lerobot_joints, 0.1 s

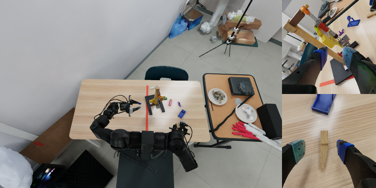R joints -31 31 -8 90 41 -20 0, 215 -282 50, 74 -21 -64, -28 -96 0, 46. L joints -36 -51 56 79 12 -24 -52, 301 53 240, 17 -97 -17, -72 -1 -70, 23. Camera -160 24 1328, 46 2 -89, 4 -100 0
{"right_j1.pos": -30.9, "right_j2.pos": 30.6, "right_j3.pos": -8.5, "right_j4.pos": 89.9, "right_j5.pos": 41.4, "right_j6.pos": -19.6, "right_j7.pos": 0.2, "right_grip.pos": 50, "left_j1.pos": -35.5, "left_j2.pos": -51.5, "left_j3.pos": 55.6, "left_j4.pos": 78.8, "left_j5.pos": 12.5, "left_j6.pos": -23.8, "left_j7.pos": -52.5, "left_grip.pos": 24}

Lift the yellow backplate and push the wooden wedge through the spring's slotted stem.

{"right_j1.pos": -27.6, "right_j2.pos": 30.9, "right_j3.pos": -9.6, "right_j4.pos": 85.2, "right_j5.pos": 41.2, "right_j6.pos": -16.9, "right_j7.pos": 0.0, "right_grip.pos": 32, "left_j1.pos": -35.5, "left_j2.pos": -51.5, "left_j3.pos": 55.6, "left_j4.pos": 78.8, "left_j5.pos": 12.5, "left_j6.pos": -23.8, "left_j7.pos": -52.5, "left_grip.pos": 24}
